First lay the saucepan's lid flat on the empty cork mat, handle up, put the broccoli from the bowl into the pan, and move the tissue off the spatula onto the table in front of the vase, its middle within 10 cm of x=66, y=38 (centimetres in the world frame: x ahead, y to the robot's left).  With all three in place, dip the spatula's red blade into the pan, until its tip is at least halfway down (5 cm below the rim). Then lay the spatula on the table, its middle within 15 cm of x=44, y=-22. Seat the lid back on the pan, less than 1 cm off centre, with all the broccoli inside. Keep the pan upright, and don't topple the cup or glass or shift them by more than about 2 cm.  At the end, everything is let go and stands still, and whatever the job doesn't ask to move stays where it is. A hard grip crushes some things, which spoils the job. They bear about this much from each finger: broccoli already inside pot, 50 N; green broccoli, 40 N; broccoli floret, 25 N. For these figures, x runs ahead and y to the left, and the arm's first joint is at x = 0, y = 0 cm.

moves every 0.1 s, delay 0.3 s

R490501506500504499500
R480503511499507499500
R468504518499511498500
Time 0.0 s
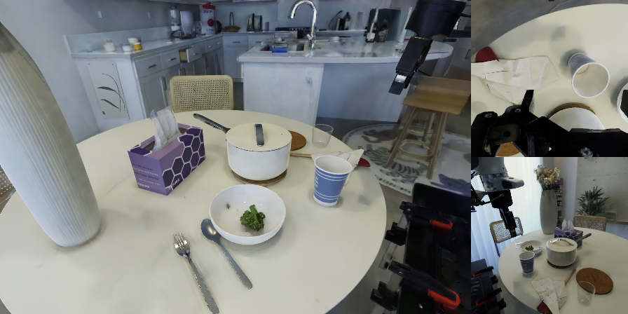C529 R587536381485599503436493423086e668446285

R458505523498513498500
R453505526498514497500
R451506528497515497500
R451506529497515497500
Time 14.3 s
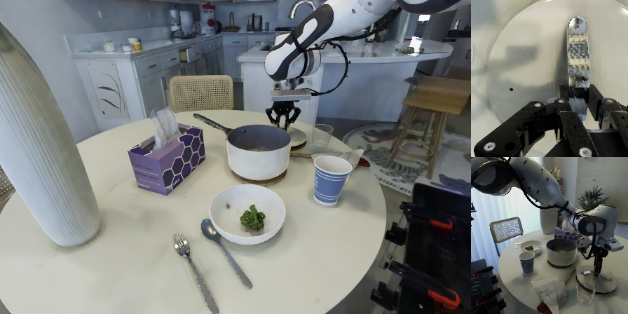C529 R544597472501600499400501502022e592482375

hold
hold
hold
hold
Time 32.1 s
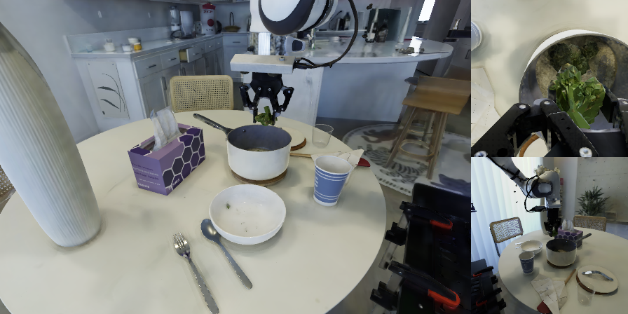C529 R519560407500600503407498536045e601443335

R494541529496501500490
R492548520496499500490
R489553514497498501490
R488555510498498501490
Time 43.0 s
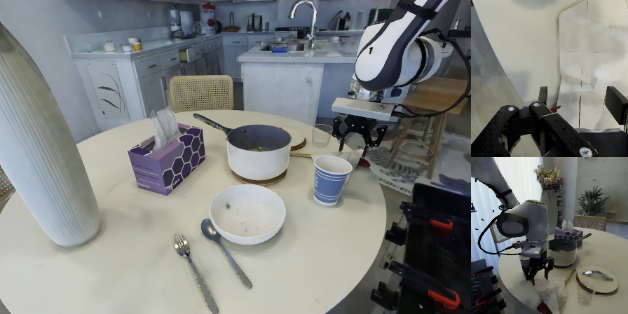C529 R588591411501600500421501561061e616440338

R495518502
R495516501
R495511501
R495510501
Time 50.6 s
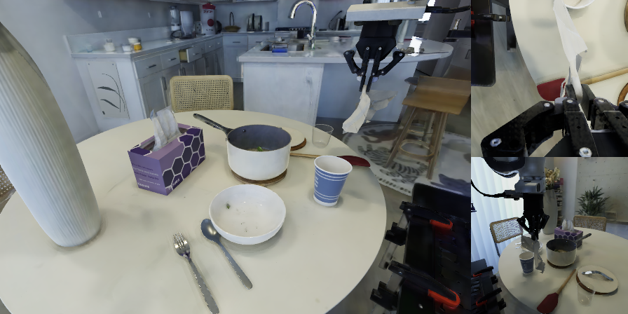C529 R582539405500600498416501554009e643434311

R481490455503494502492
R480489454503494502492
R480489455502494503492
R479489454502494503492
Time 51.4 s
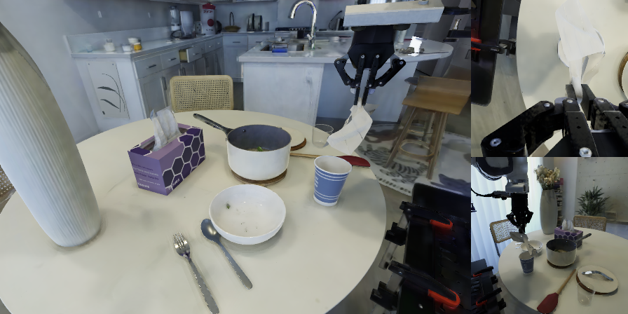C529 R568539381503600499408503538009e650435304

R477491457501494503492
R475492459501494503492
R473492460501494503492
R472492462501494503492
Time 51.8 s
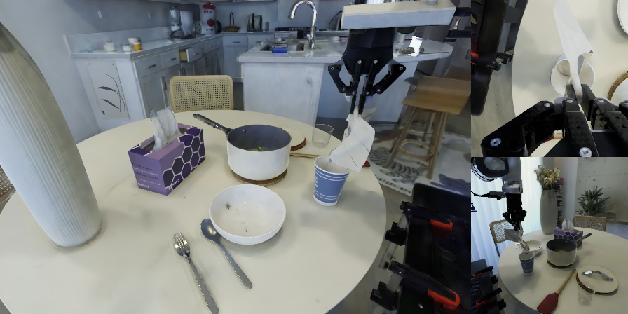C529 R560540367503600499404503528009e651436302

R468494464501494503492
R465495466501494503492
R462496469501494504492
R458495472501494504492
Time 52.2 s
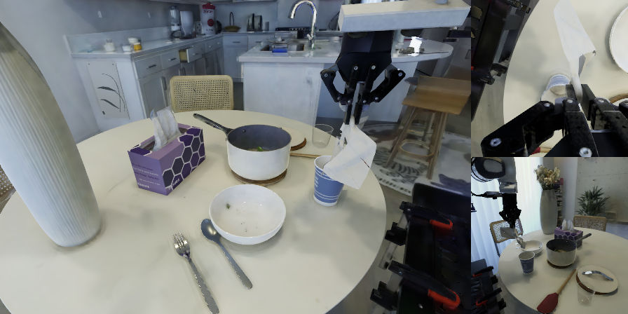C529 R552541355503600499402503519009e651436303

R455495473501494504492
R454495474501494503492
R452496475501494503492
R450496476501494503492
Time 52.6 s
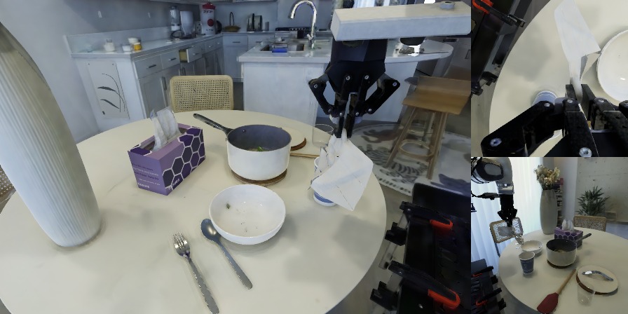C529 R544542344503600499401503510009e647435304

R450496477500495503492
R448496478500495503492
R447497479500495503492
R447497480500494503492
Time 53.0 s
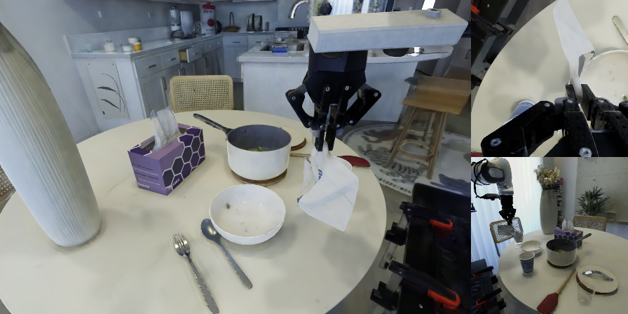C529 R533544336503600500400503501009e639434307

R446498481500494503492
R444498483501494503492
R445498485501493503492
R444500488501493503492
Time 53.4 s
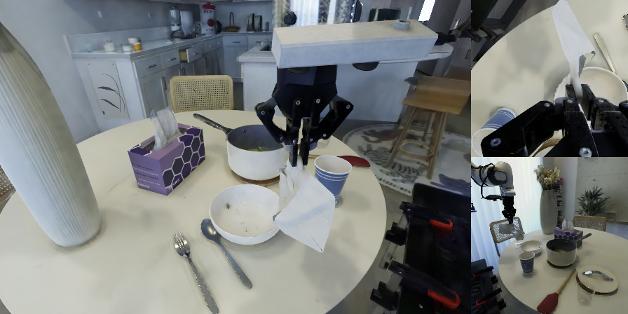C529 R523546329503600499400503493009e629433309

R443501492502492503492
R444502494502491504492
R443503497502491504492
R442505498502490504492
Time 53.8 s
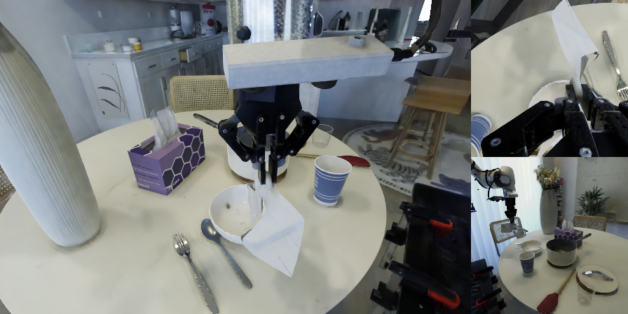C529 R509549322503600498401503485009e616435313

R443504500502490503492
R442506502502490503492
R441507504502490503492
R443507506502490503492
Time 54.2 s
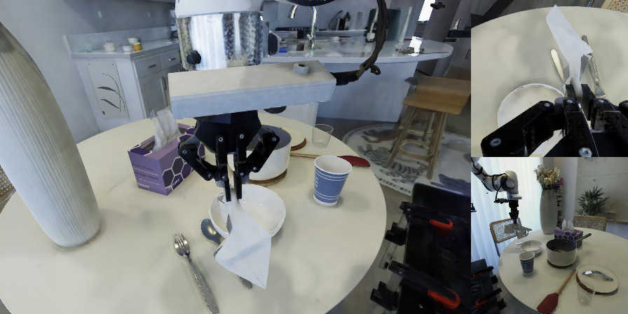C529 R496554319503600498403502477009e603439316

R443508508503490503492
R443508510503490503492
R445507511503490503492
R446508512502490503492
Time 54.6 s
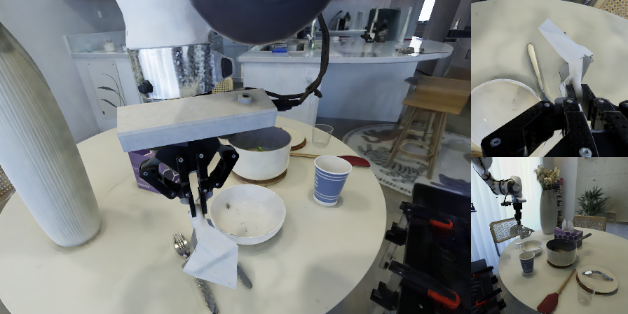C529 R484560318503600497405502469009e592445318

R447509514502490503492
R448509514503491502492
R451513514503492502492
R453516512503493501492
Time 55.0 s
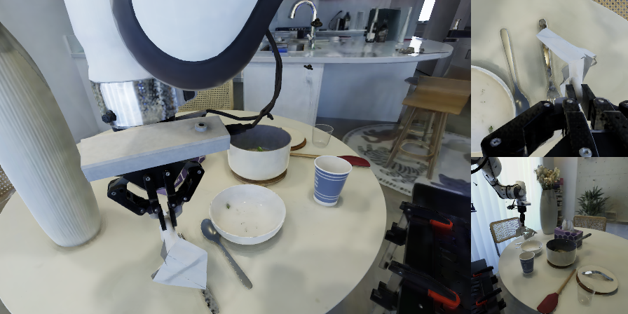C529 R470568319502600497409501459009e579454321

R455517512503493501492
R458520511504495502492
R461521510504497502492
R465519509504498502492
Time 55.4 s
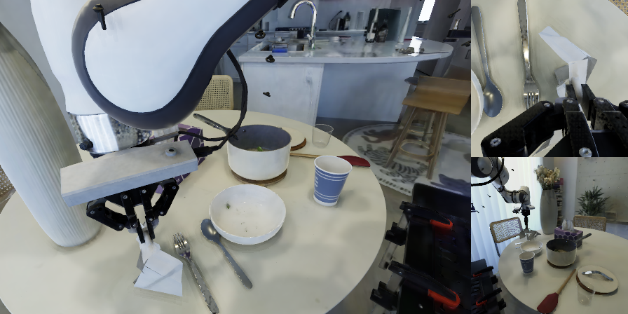C529 R459578321502600496412500453009e569465323

R470509508504498502492
R473504508505498502492
R476500509505499502492
R478497509505499502492
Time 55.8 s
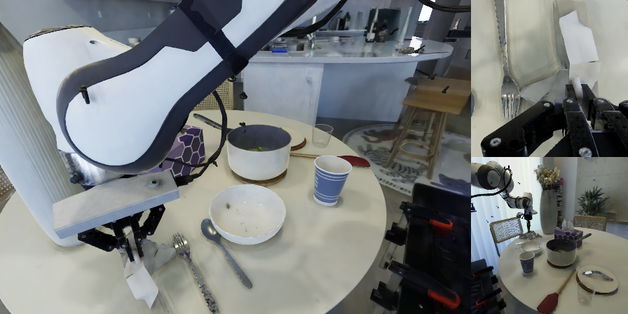C529 R452590321502600496413500451009e562477324

R480494509505499502492
R481492509505499502492
R482490509505499502492
R483488508504499502492
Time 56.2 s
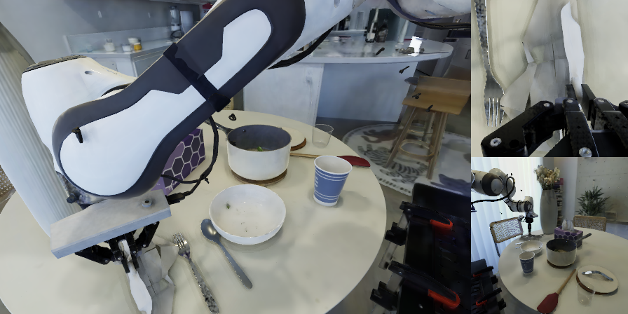C529 R449597321502600496413500450009e558484323

R484488508504499502492
R484487508504499502492
R485486508505499502492
R486483508505498502492
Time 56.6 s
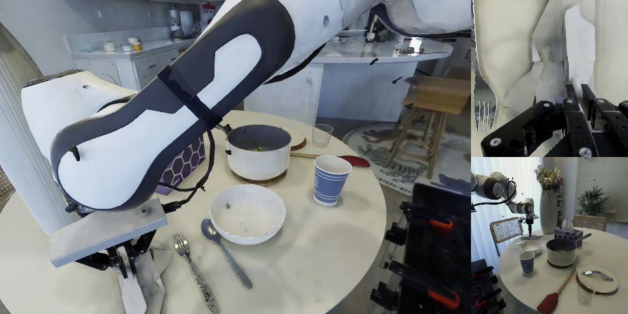C529 R447600321502600496413500451009e556488323

R487481508505498502492
R488479508505498502492
R489479509505499502492
R489479509505499502492
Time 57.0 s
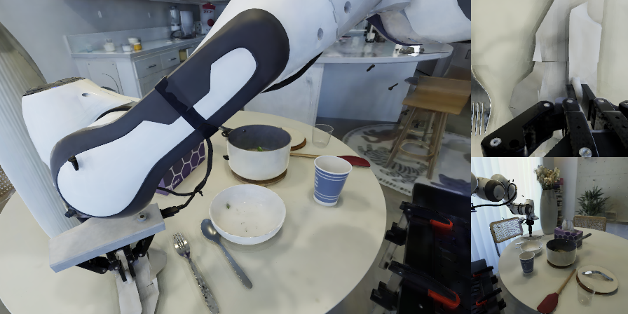C529 R446602320502600496413500451009e556490323

R491481507504499502492
R495486504
R500492502
R503496502
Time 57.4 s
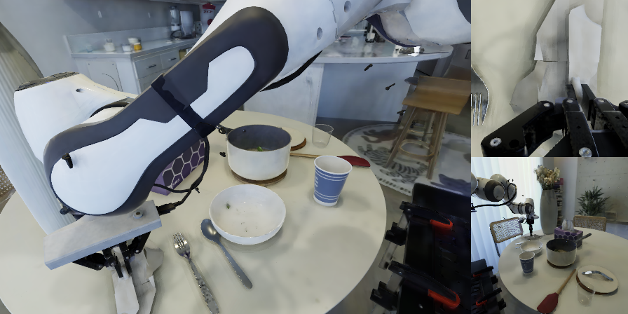C529 R444600322501600498414500450009e555491322

R504498501
R504499501
R504500500
R504500499
